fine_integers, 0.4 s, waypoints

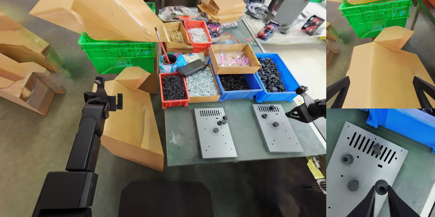R 531 -550 70, 33 12 -94, 42 -91 3, 20. L 600 269 111, 83 9 -54, 3 -99 -12, 99. Base. Camera 218 26 636, 52 0 -86, 0 -100 1
53149,-55014,7024,-29710,-6605,-5445,1958,60039,26877,11123,-26595,463,-14357,9895,0,0,0

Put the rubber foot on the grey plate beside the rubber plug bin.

56821,-57069,7651,-29622,-6777,-5358,1495,60046,26877,11135,-26589,464,-14366,9895,7,-3,14
